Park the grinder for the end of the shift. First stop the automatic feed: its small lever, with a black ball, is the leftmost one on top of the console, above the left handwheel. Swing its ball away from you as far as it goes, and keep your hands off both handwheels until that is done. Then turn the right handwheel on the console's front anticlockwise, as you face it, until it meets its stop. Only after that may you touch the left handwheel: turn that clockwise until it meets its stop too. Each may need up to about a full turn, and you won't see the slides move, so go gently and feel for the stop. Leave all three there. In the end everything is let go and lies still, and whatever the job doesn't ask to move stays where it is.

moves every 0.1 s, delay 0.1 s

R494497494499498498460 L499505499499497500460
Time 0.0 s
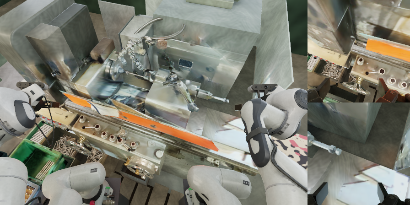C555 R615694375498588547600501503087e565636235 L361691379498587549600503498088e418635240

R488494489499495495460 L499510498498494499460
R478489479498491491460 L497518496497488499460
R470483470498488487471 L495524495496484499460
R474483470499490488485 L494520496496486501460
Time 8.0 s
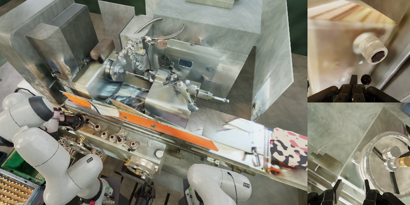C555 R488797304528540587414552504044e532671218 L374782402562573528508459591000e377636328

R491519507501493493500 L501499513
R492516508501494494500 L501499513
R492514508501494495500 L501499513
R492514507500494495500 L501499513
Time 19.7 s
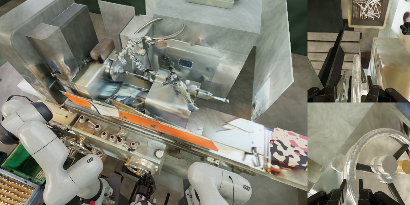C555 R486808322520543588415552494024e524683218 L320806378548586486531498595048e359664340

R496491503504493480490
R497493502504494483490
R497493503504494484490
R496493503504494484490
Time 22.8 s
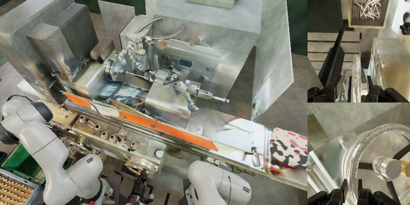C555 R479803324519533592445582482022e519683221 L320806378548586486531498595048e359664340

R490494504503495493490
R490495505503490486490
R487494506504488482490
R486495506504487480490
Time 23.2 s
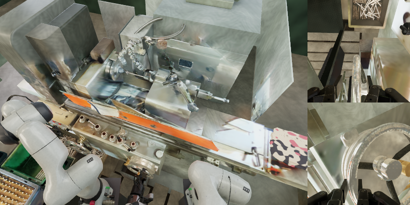C555 R477802325517532593451585480021e519683222 L320806378548586486531498595048e359664340

R488496505504489482490
R500500500500500500490
R500500500500500500490
R505501498
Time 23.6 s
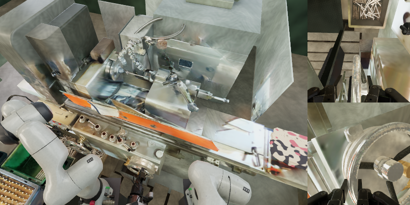C555 R476802325515531594459588478021e519683222 L320806378548586486531498595048e359664340

R505501498
R502500499501499497490
R498499501502497494490
R497499501502496493490
R494498502503494490490
R490497503503493487490
R491497503503494488490
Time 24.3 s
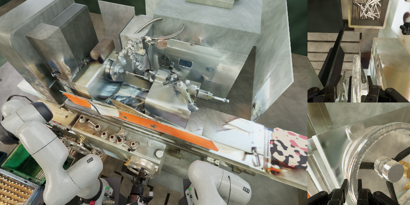C555 R475802326513530595463590477021e518683222 L320806378548586486531498595048e359664340

R489497504503496491490
R488497504503497494490
R487497504503498496490
R485496505503498497490
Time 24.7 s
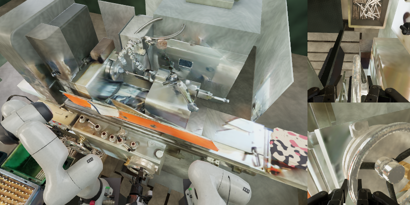C555 R474801326513529595469592476020e518683223 L320806378548586486531498595048e359664340

R483496506503498498490
R481496507503498498490
R482496506503498499490
R482496506503498499490
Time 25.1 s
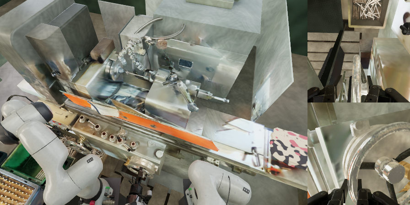C555 R474801326513529595471593475020e517683223 L320806378548586486531498595048e359664340

R483496506504498500490
R483496506504498500490
R483496506504498500490
R483496506504498500490
R483496506504498500490
R483496506504498500490
R485496505504494494490
R487497505503489487490
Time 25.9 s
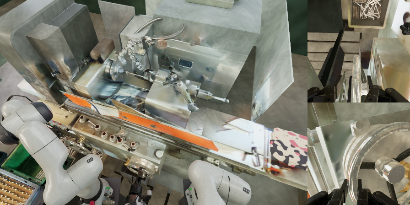C555 R473801326513529595472593475020e517683223 L320806378548586486531498595048e359664340

R484498506503487484490
R500500500500500500490
R500500500500500500490
R507499498500502503490
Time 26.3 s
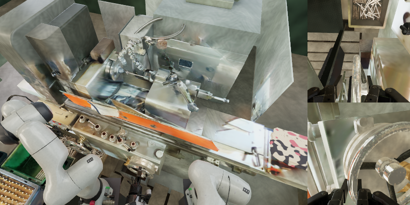C555 R472801327511528595478594475020e517683223 L320806378548586486531498595048e359664340

R506499498
R506499498
R502499499500500499490
R498499501501498497490
R498499501501497496490
R494499502502495493490
R490499504502493491490
R490499504503493491490
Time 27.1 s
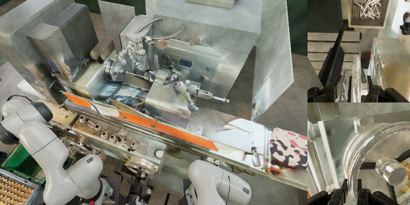C555 R472801327510528595479594474020e517683223 L320806378548586486531498595048e359664340

R488499505503494493490
R486499505503495495490
R485499506503496496490
R482499507503496496490
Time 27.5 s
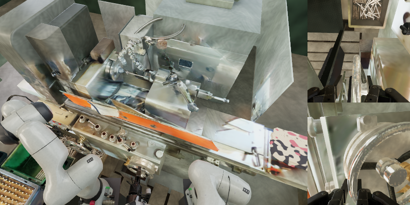C555 R471801327509528596484595474020e516683224 L320806378548586486531498595048e359664340

R480499507503497497490
R478498508503497497490
R478498508503497498490
R479499508503497499490
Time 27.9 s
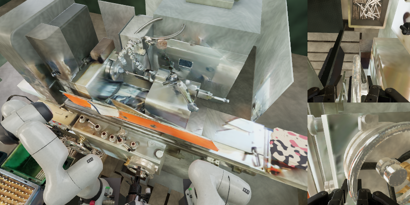C555 R471801327509528596486595473020e516683224 L320806378548586486531498595048e359664340

R480499507503497500490
R480498507503497500490
R480498507503497500490
R480499507503497500490
R480498507503497500490
R480498507503497500490
R483499507502493494490
R485499506501488488490
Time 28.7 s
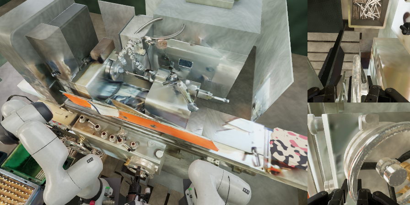C555 R471801328509528596487595473020e516683224 L320806378548586486531498595048e359664340

R482501507501486485490
R481502507500486484490
R480503507499487484490
R480504508498487484490
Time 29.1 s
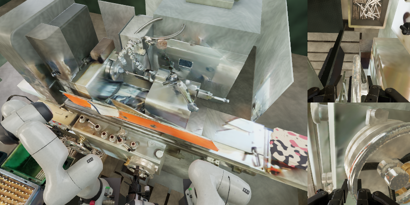C555 R468801329503528596501596472019e515683224 L320806378548586486531498595048e359664340

R479506508497486484490
R479507507497487485490
R479508507495487485490
R479510507494488485490
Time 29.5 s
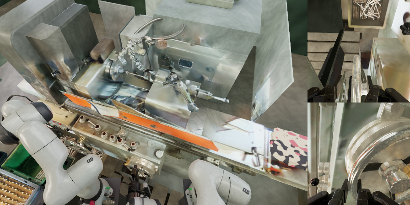C555 R465802330497531595517594470019e515683225 L320806378548586486531498595048e359664340

R480510507494488485490
R480512506492489485490
R481513506491490486490
R482513505490491486490
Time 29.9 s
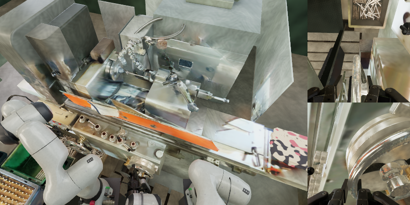C555 R461803331491536593532589468019e514682226 L320806378548586486531498595048e359664340

R485512504492493489490
R486512504492494490490
R487513504492493490490
R486514504491493489490
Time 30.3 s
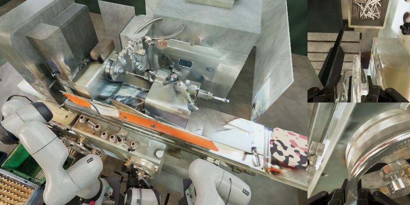C555 R459805332489544589542584465019e511680228 L320806378548586486531498595048e359664340

R486515504490493489490
R489513503492495491490
R491511502494496494490
R493510502496498495490
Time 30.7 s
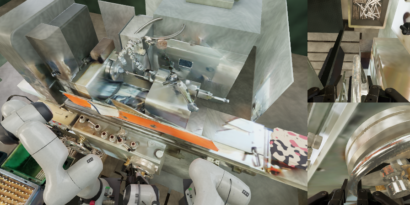C555 R457807333487550586549578462019e509678231 L320806378548586486531498595048e359664340

R493509501497498496490
R494509501497498496490
R494509501497498496490
R494509501497498496490
R494509501497498496490
R496506499498499497524
R497503496499499498524
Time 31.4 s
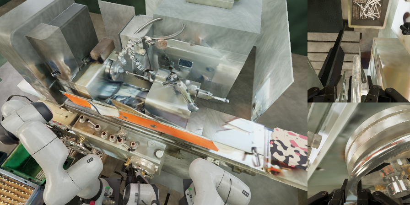C555 R457807333487551585550578461019e509678231 L320806378548586486531498595048e359664340

R500498489501501501524
R504496481503503503517
R509497473505506508505
R511496467507509512500
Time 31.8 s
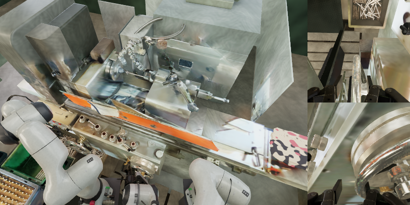C555 R457803334488547588546581463044e510677231 L320806378548586486531498595048e359664340

R513496466508511515500
R514497467509512516500
R500500500500500500500
R500500500500500500500
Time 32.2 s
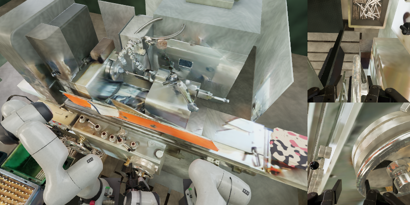C555 R460800331490538592534588467044e513677228 L320806378548586486531498595048e359664340

R496504502497497497500
R498504501498499498500
R499504500
R499505500
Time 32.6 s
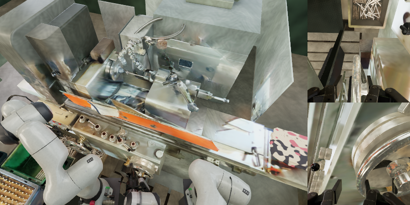C555 R460800330490539592533588466044e513676228 L320806378548586486531498595048e359664340

R500506500
R500507499
R500508499
R501509498
R501509498
R502510498
R502511498
R502512497
R503515497500498497500
R503517497500498497500
R503522495500497495500
R504526494500496494500
R502528490500496494500
R501530486500496494500
R499529481500497494500
R497528476499497495500
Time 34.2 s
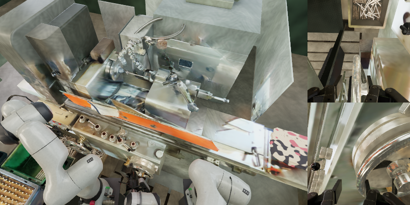C555 R460800330490537592534588468044e513676228 L320806378548586486531498595048e359664340

R497528476498497495500
R497527474498499497500
R499526474498500498500
R504528474497501499500
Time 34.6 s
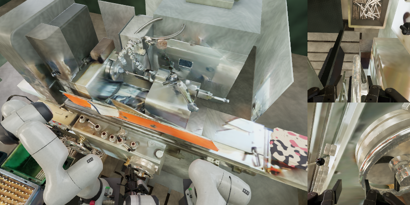C555 R457798328488533594534590472044e514677227 L320806378548586486531498595048e359664340

R510533473495502498500
R515534473495504500500
R518534472496505501500
R518537474495504500500
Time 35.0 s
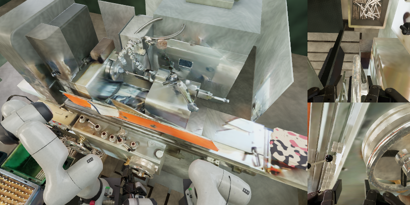C555 R455795327488529595531592476044e515677226 L320806378548586486531498595048e359664340

R517540476494503499500
R517541479493502498500
R517542482492502497500
R517542482492502497500
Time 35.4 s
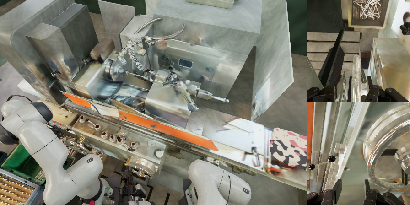C555 R455794325489527596529593477044e516677226 L320806378548586486531498595048e359664340

R517542482492502497500
R515539485493502497500
R509530491495501498500
R503519499497501498500
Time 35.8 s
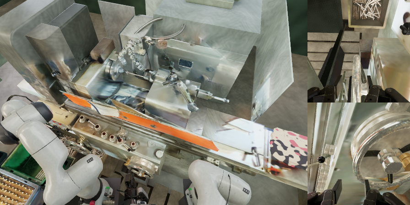C555 R459801320491532594529591472044e516678225 L320806378548586486531498595048e359664340

R498510504
R497504504
R498500502
R499498499
